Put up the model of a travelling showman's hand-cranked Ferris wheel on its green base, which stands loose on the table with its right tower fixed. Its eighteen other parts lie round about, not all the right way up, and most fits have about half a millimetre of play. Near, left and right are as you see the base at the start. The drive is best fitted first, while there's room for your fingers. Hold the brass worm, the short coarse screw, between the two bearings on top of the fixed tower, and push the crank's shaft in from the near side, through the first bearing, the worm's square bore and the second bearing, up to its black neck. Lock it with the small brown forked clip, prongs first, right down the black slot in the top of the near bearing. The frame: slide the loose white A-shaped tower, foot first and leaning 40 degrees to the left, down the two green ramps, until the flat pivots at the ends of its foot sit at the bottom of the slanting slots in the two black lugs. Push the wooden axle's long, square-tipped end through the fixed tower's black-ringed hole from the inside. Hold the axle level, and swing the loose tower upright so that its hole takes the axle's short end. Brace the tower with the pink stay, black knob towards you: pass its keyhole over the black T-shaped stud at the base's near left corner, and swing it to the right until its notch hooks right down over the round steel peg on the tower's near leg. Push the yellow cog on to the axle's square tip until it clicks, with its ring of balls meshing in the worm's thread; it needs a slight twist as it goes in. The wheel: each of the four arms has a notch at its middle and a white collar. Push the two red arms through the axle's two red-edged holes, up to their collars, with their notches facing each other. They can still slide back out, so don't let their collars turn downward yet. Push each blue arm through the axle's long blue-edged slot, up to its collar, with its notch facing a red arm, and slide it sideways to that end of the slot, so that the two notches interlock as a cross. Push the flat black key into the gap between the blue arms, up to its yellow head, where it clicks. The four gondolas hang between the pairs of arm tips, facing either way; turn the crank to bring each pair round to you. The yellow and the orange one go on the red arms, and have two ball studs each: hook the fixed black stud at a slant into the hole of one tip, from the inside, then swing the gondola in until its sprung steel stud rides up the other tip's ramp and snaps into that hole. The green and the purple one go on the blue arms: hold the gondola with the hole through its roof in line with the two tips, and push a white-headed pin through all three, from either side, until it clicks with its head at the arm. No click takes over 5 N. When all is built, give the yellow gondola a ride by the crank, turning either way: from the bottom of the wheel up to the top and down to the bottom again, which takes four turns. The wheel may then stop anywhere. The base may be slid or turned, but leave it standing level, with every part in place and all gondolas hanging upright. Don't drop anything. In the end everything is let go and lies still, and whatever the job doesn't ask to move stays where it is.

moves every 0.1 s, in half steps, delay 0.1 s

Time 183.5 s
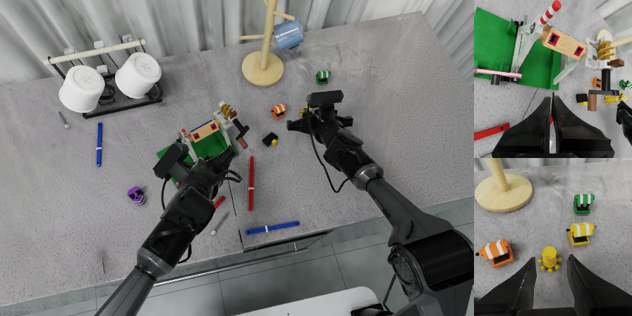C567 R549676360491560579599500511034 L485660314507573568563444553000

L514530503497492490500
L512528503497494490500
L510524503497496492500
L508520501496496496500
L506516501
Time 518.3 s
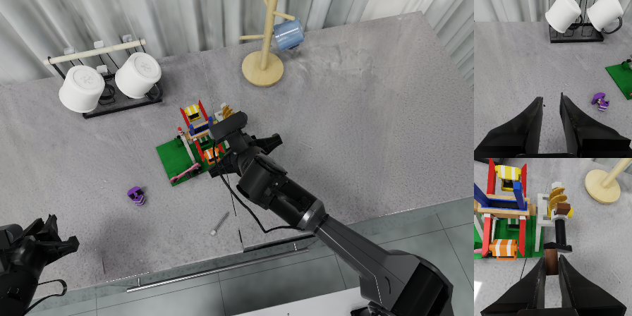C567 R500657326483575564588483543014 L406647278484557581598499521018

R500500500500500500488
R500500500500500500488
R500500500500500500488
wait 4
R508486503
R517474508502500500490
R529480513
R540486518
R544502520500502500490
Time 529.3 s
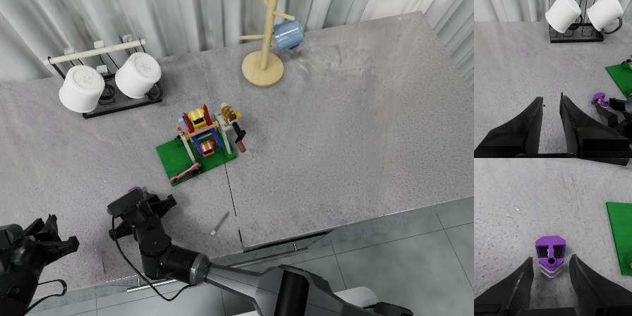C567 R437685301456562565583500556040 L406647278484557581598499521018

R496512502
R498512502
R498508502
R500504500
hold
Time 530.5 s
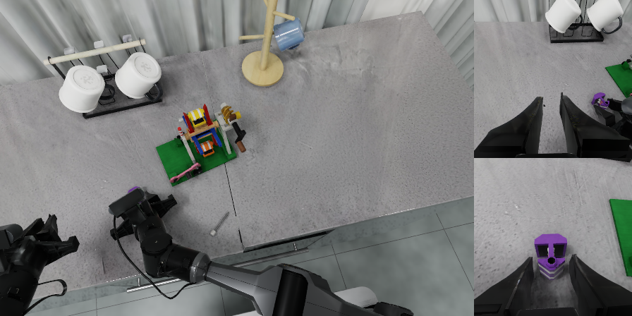C567 R436687301455562565583501556040 L406647278484557581598499521018

hold
R500500500500500500460
R500500500500500500460
R500500500500500500476
R500500500500500500477
R500500500500500500477
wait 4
R504476500 L500500500500500500508
R506454499498502500490 L500500500500500500508
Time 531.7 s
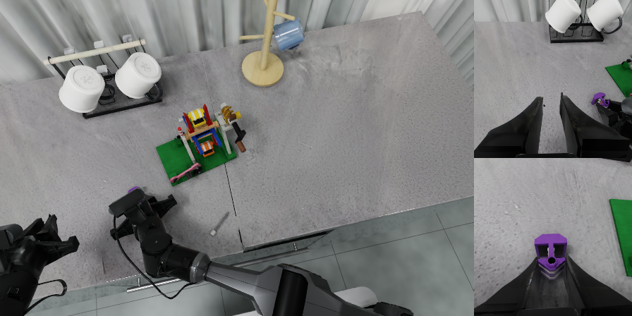C567 R436687301455562565583501556025 L406647278484557581598499521019

R530446495489508507490
R552442493481516512490
R571452491472522519490
R579464490466526521490
R579476490462528524490
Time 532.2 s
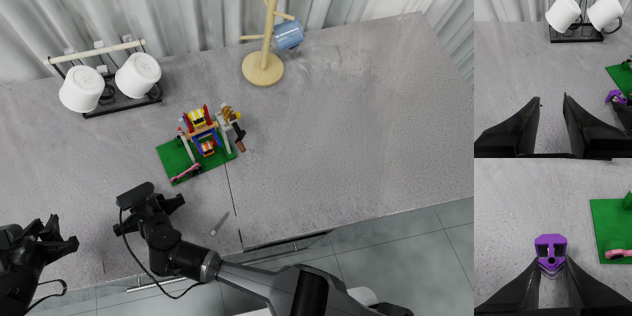C567 R445679300457566562587511549025 L406647278484557581598499521024

R573478489462528526490
R567482489462526526490
R564484492460526526490
R560486492460526526490
R556488495460526526490
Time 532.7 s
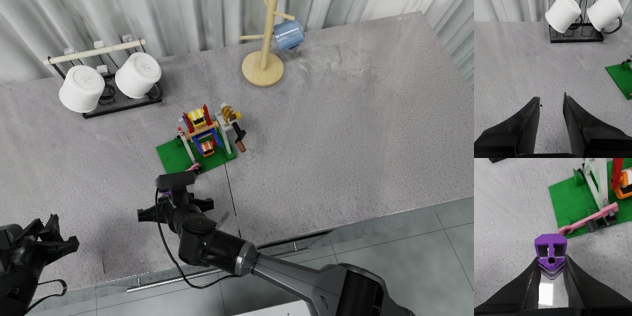C567 R461674300459573554591534524025 L406647278484557581598499521024

R550488495460524526490
R546490496460524526490
R538492496462522526490 L530506497494508503500
R530496499466520523490 L560512494488518503500
R520500498470516519490 L571516491484520504500
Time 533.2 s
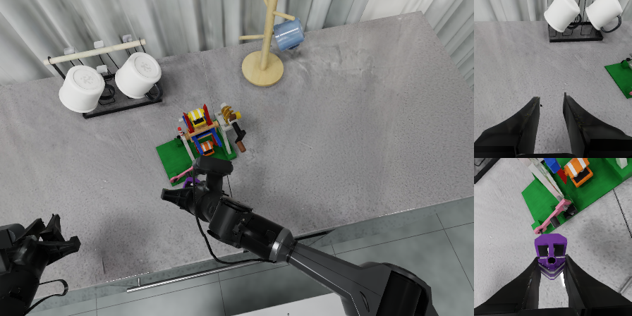C567 R473669301456578545586550496025 L408647278485558580598500518024

R516500498472516519490 L579518488482522504500
R518500498470516519490 L581518490482524504500
R516502498471514517490 L573514491484522506500
R514502501470516517490 L574514493484522506500
R512502503468516519490 L576518493482522506500
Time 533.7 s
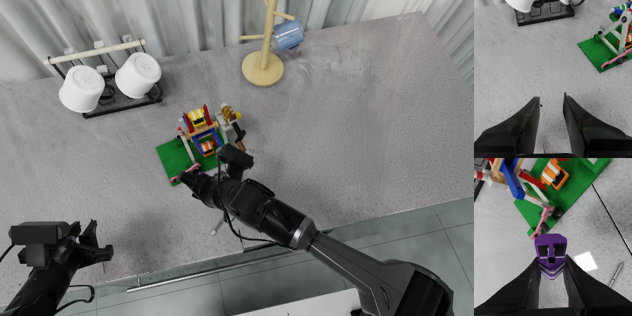C567 R479666303453580538578558476025 L424652277497568573600503501024

R510502501470514517490 L568520495482522506500
R506500503470514519490 L568528497480522506500
R504498504470516521490 L570534499481522508500
R500496504470514521490 L566534500481520508500
R499492506470516521490 L566536500481522508500
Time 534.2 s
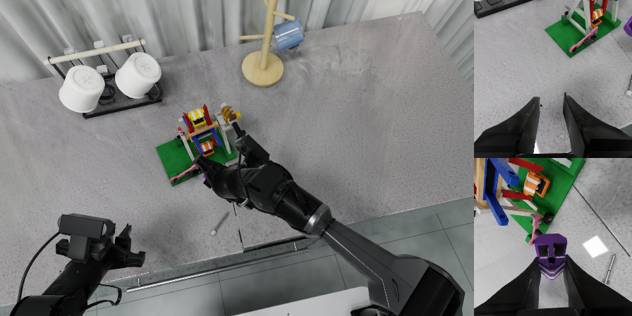C567 R485665305450581531568559456025 L440656276508576564598504483024

R497492508468516523490 L568538499481522508500
R495492509470516523490 L566538500483522508500
R491492511468516523490 L564540500483522508500
R489494511466518523490 L566542500481524510500
R487496511466518523490 L566542498481522510500
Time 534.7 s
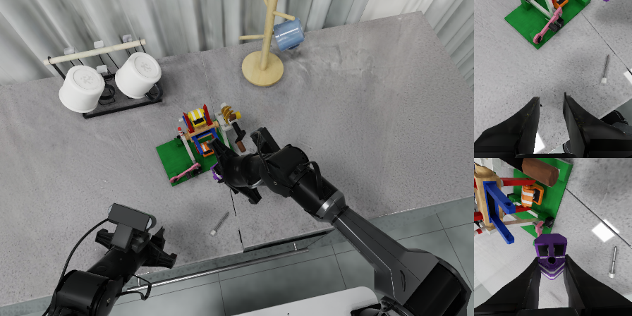C567 R488661309446580526556557440025 L455663277516584553594503466024

R483502514468516523490 L566546498481522510500
R479506514468514521490 L564548496481522510500
R475506514470512521490 L562546496483522510500
R473508515475508516490 L558544494483522508500
R471510513479506514490 L552538493485520508500
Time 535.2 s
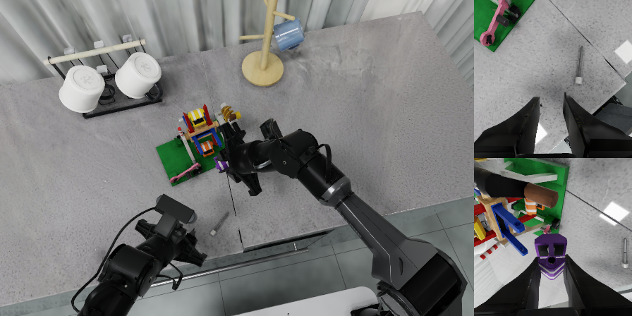C567 R489659314442578522544553427025 L470673279520590539588501452024

R469512509483504514490 L541532490487518507500
R468512505483502514490 L533524487489516507500
R470510503485500513490 L525518488490512505500
R472508501485500511490 L519514486492510505500
R472508501487500511490 L509506485494508505500
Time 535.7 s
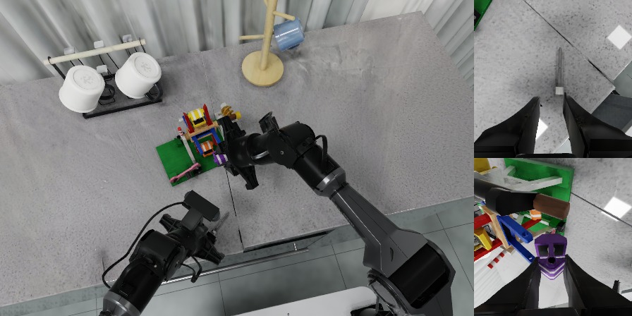C567 R488660317441578521541552425025 L479680279522593531583499444024

R468508503487500511490 L501500486496506504500
R468510505487500511490 L497496486498504504500
R469510507487500511490 L494496484
R467510513489500513490 L494496484
R467510515491502513490 L494496484
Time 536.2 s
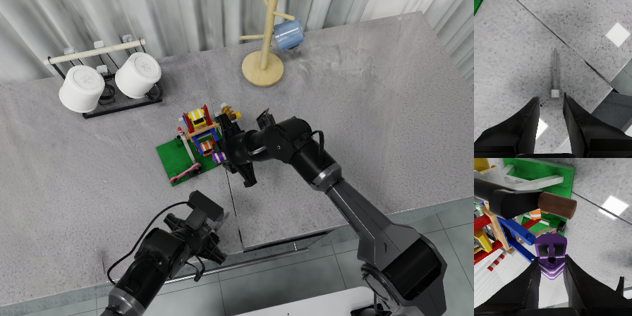C567 R487661318441579518542549424025 L481680279522593529581499442024

R469508515493502515490 L493496487
R469504515495504515490 L493496491
R469502515498504516490 L493496495
R469500515498504516490 L496500496
R469500515498504516490 L498502496
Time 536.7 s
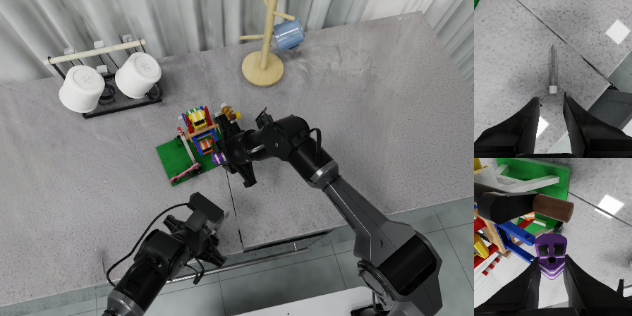C567 R487662318442580516543547423025 L480680278522593528581499441024

R469500515498504516490
R471498515500504516490
R471494517500504516490
R471494517500504516490
R471492517502504516490
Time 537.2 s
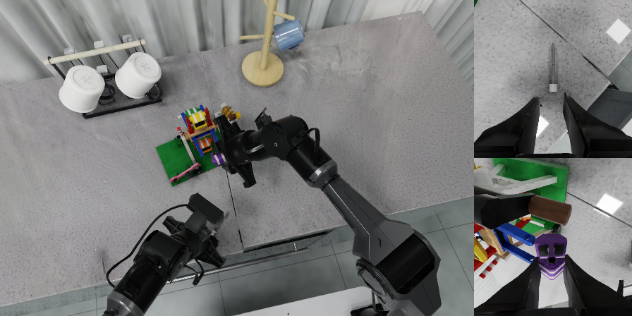C567 R487663317443581515543545422025 L480680278521594528581499441024

R471490517502504516490
R471488515502504516490
R471486515502504516490
R471486517502504518490
R471486515504504518490
R473484515504504518490
R471484515504504516490
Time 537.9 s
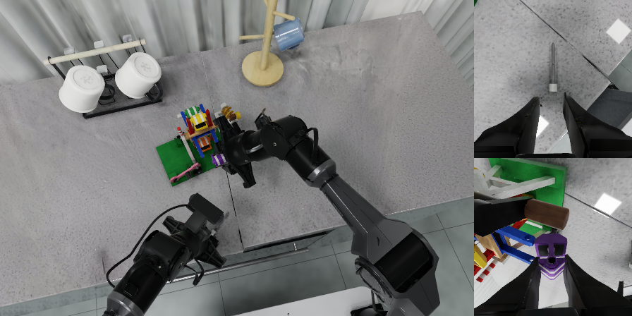C567 R487664317443581514543544421025 L480680278521594528581499441024

R473484515504502516490
R473482515504502518490
R471482515504502518490 L502512502
R471484515504502516490 L507524505498498500500
R473484517504502516490 L509530507
R473482515504502516490 L509532511
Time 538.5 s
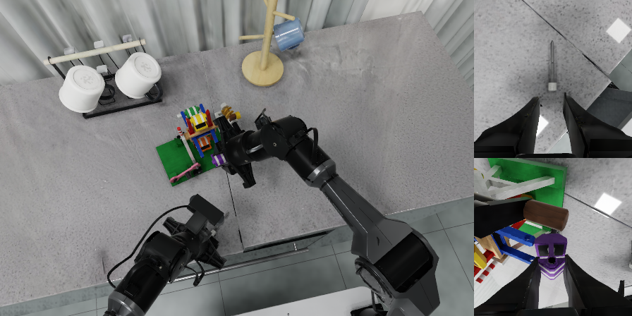C567 R487664317443581514543544421025 L480681277521594528581499441024

R473482515504502518490 L509532511
R473482515504502518490 L507524509
R473482515504502516490 L505520508
R473482515504502516490 L505522508
R471482515504502516490 L505524510
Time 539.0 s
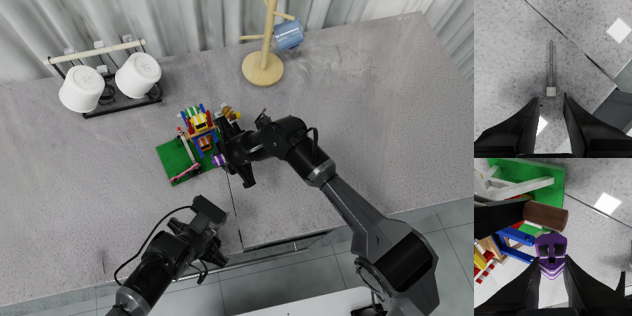C567 R487664317443581514543544421025 L481685278521594528581499442024

R473482515504502516490 L505526510
R473482515504502518490 L505520508
R473480515504504518490 L505514508
R473482515506502516490 L505508506
R473482515506502516490 L503508506
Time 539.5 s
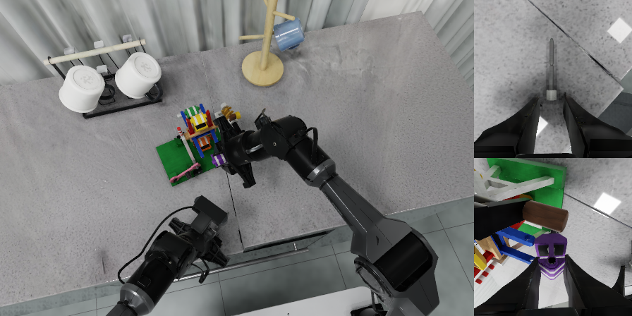C567 R487664317443581514543544421025 L481688278521594527581499442024

R471480515504502518490 L503506506
R473482515504504518490 L503506506
R473482515506504516490 L502506504
R473482515504502516490 L502504504
R471482515504502518490
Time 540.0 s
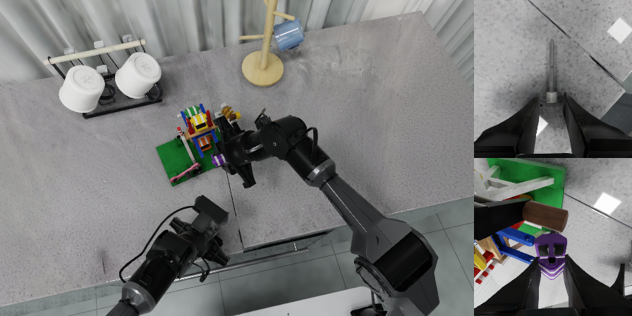C567 R487664317443581514543544421025 L482689279521594528581499442024

R473480515506504518490
R473480515506502516490
R471482515504502516490
R471480515504502518490 L500498500500500500475
R473480515504502518490 L500498500500500500475
R473480515506502518490 L500498500500500500488
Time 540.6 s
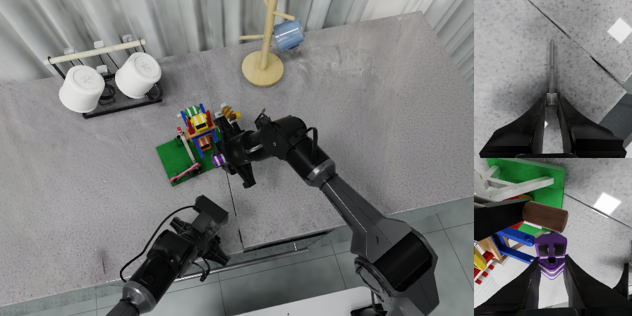C567 R487664318443581514543544421025 L482689279521594528581499442010

R473480515506502516490 L500498500500500500490
R473480515506502516490 L500498500500500500490
R471480515504504518490 L500498500500500500490
R473480515504504518490
R473480515506502518490
R473480515506504516490
R473480515506502516490
R471480515504504518490
R473480515504504518490
R473480515506504518490
R473480515506502518490
R473480515504502518490 L500476500
R473480515506502516490 L498452500
R473480515506504516490 L487438509509504507491
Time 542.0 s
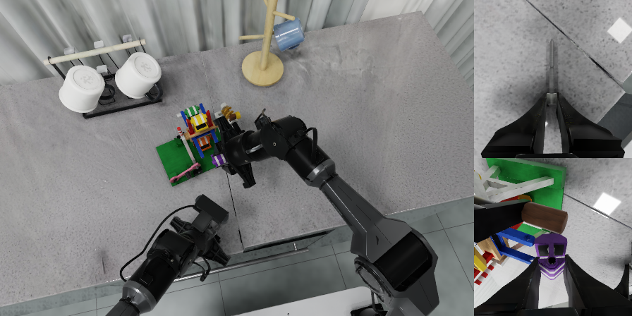C567 R487665318443581514543544421025 L482688279521594527581499442009

R473480515504504518490 L478432518517508512491
R473478515504504518490 L467438529526512520491
R473480515506502516490 L461442536530514523491
R473480515506502516490 L458446540533518527491
R471478515504502518490 L458448542535520529491
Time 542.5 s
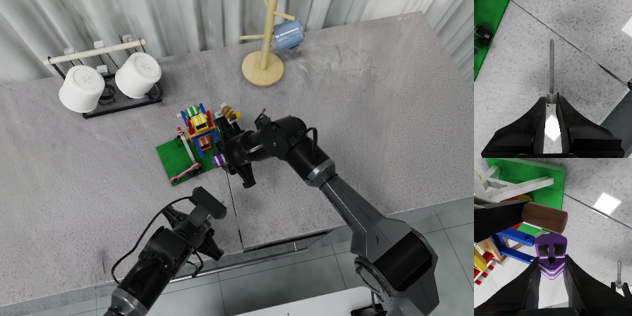C567 R487665318443581514543544421025 L477677284513592538576515437009

R471478515504504518490 L458452546537520529491
R473480515506504516490 L461452550541520526491
R473480515506502516490 L461458552541522526491
R471480515504502518490 L459464552541522528491
R473478515504504518490 L459468554541522530490
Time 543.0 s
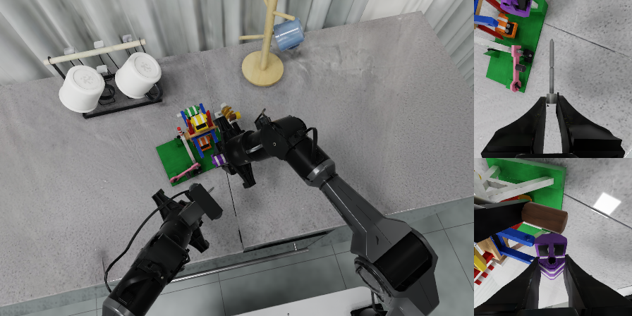C567 R487665318443581514543544421025 L470669292504583556562542434010

R473478515506504516490 L459468554541522530490
R473480515506502516490 L459468556541522528490
R473480515504502518490 L461470556539522526490
R471478515506502518490 L476476541528516517490
R473480515506502516490 L479480536526514516490
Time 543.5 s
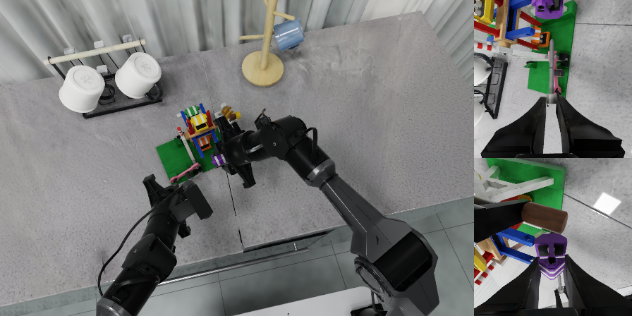C567 R487665318443581514543544421025 L462665303498567574543567440010

R473478515506502518490 L479486534524512516490
R473478515504504518490 L481490532522512516490
R473480515506502516490 L481496530517512514490
R473480515506502516490 L484500524513510513490
R473480515504504518490 L484502520511508511490
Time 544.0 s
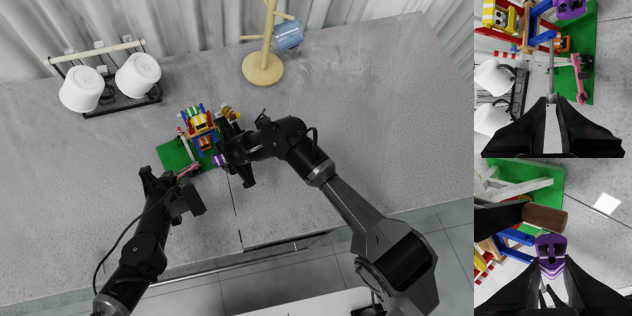C567 R487665318443581514543544421025 L459663309500555583532579447010

R473480515504504518490 L482502518509504511490
R473480515506502516490 L481502512507502509490
R473478515506502516490 L485502513507500509490
R473480515504504518490 L485500515507498509490
R473480515504504518490 L483500516505496510490
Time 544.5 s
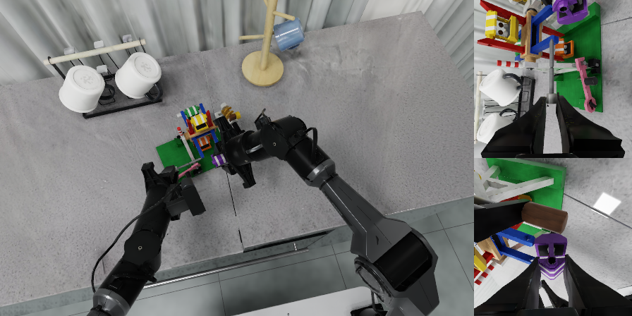C567 R487665318443581514543544421025 L460663312504551586526583450010

R473480515506502516490 L481498510505494508490
R473480515506502516490 L479492508505494506490
R473480515504504518490 L478488506505492506490
R473480515504504518490 L476490506505492506490
R473480515506502516490 L475490506505492506490
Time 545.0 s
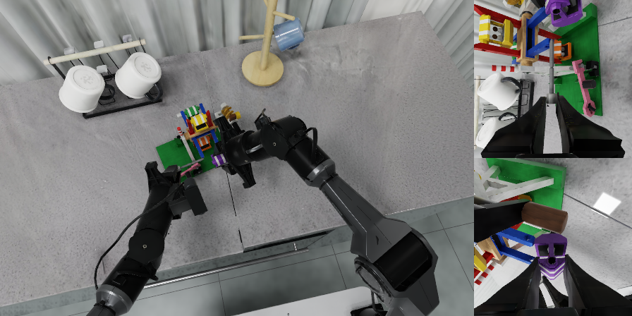C567 R487665318443581514543544421025 L461664313505551586524583449010

R473480515506502516490 L476490506505492506490
R473478515504504518490 L480490506504492504490
R473478515504502518490 L484492504504492504490
R473480515506502516490 L484492504504494502490
R473480515506502516490 L484494504502494500491
